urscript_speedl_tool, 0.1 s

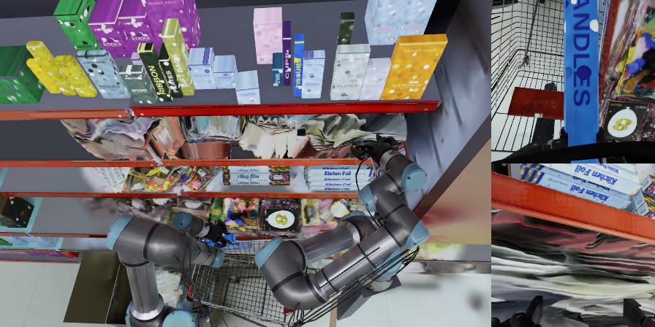R 323 1135 739, -23 53 81, -96 0 -27, 88. L -236 1601 544, 52 85 3, 1 -3 100, 32. Camera 1556, -9 86 50, 100 10 0

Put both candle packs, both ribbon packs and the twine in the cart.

speedl(in_tool([0.000, 0.000, 0.000, 0.00, 0.00, 0.00]), a=5) # right
rq_move(0) # right
speedl(in_tool([0.068, -0.155, 0.129, 0.33, -0.03, -0.01]), a=5) # left
rq_move(254) # left
